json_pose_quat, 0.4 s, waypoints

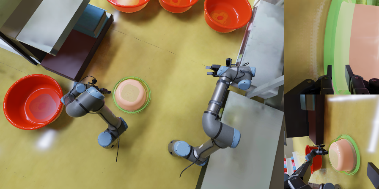R 597 -409 410, 12 88 -47, -7 -46 -88, 87. L 432 364 40, 5 -92 -39, 2 -39 92, 23. Camera -17 72 1676, 27 -1 -96, 11 -99 4
{"right": {"position": [0.597, -0.409, 0.410], "rotation": [0.516, -0.854, 0.061, -0.035], "gripper": 0.087}, "left": {"position": [0.432, 0.364, 0.040], "rotation": [0.552, 0.833, 0.021, 0.018], "gripper": 0.023}}

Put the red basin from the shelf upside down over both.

{"right": {"rotation": [0.516, -0.854, 0.062, -0.035], "gripper": 0.088}, "left": {"position": [0.428, 0.397, 0.092], "rotation": [0.554, 0.832, 0.024, 0.018], "gripper": 0.063}}
